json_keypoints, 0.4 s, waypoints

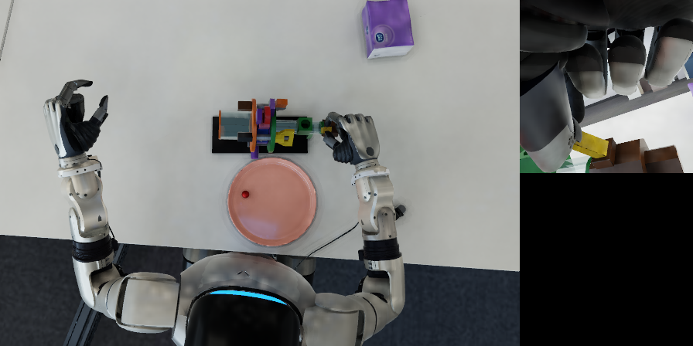R 331 -115 119, 23 61 -75, -93 -8 -36, 8, tips -9 -87 121, -11 -107 121, -1 -82 78, 13 -84 74, 29 -88 66. L 305 279 265, 80 -60 3, 49 67 56, 25, tips 21 71 133, 19 108 131, 20 80 83, 32 82 74, 44 86 63. Camera 132 -11 899, 12 2 -99, 13 -99 0
{"right": {"points": [303.2, -188.8, 209.4, 344.3, -114.0, 124.0, 318.5, -116.3, 114.0], "thumb": [-8.6, -87.0, 120.7], "index": [-11.0, -107.3, 120.6], "middle": [-1.3, -82.3, 77.9], "ring": [13.1, -84.4, 73.6], "little": [28.5, -88.4, 66.3]}, "left": {"points": [209.5, 351.4, 262.3, 316.0, 293.8, 278.1, 294.3, 264.1, 252.9], "thumb": [20.8, 71.4, 132.9], "index": [18.9, 108.4, 131.5], "middle": [19.5, 80.1, 82.6], "ring": [32.1, 82.4, 74.2], "little": [44.3, 85.8, 63.2]}}

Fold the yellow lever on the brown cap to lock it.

{"right": {"points": [304.3, -174.4, 194.7, 343.4, -100.1, 108.0, 319.8, -102.4, 99.1], "thumb": [-8.6, -86.9, 120.7], "index": [-11.0, -107.4, 120.6], "ring": [13.1, -84.4, 73.4]}, "left": {"points": [209.5, 351.2, 262.4, 316.3, 294.1, 278.6, 293.8, 263.3, 252.6], "thumb": [20.9, 72.0, 132.7], "index": [18.9, 108.3, 131.4], "middle": [19.5, 80.1, 82.5]}}
